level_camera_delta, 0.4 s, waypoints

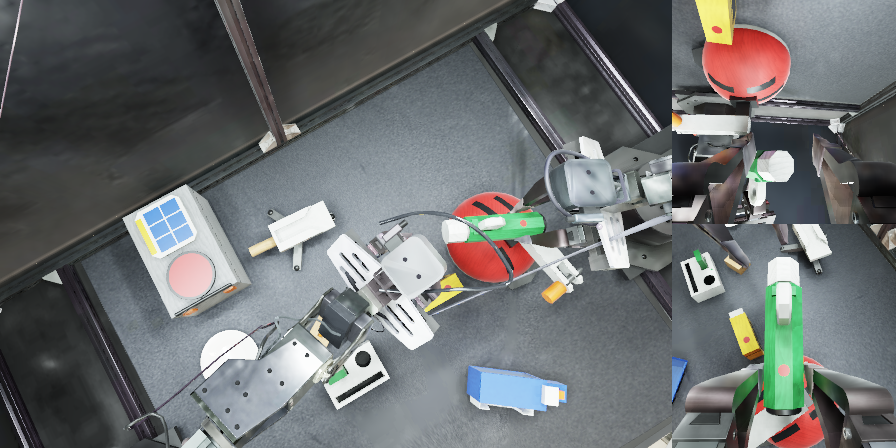R 238 554 94, -61 79 -10, -9 5 99, 31. L 104 558 58, 60 63 49, -64 2 76, 43. Camera 753, 0 99 17, 100 0 0

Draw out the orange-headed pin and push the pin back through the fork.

R523500467505525500469 L512503460503502499501
